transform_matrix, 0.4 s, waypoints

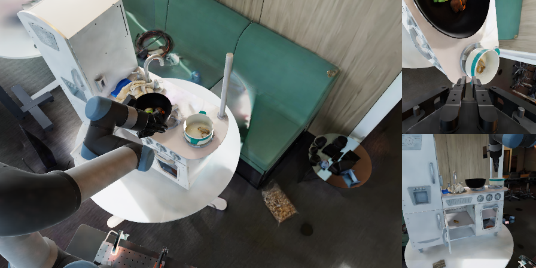R 557 20 614, 44 -46 -77, 65 -43 62, 11. Camera 52 -321 1535, 49 18 -85, 35 -94 0
matrix: 0.621 0.650 0.438 0.557 0.777 -0.433 -0.457 0.020 -0.108 0.624 -0.774 0.614; gripper: 0.011

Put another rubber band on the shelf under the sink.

matrix: 0.349 0.905 0.244 0.628 0.906 -0.259 -0.335 -0.024 -0.240 0.338 -0.910 0.592
